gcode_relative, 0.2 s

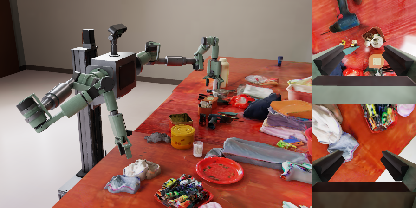R 421 -602 181, 32 -10 -94, 69 -66 30, 75. L 572 450 214, -1 0 -100, -96 28 0, 75. Base. Camera 997 -1693 874, -35 87 -34, 93 37 0

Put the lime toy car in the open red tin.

M100 (base) 9.6 2.5 0.0
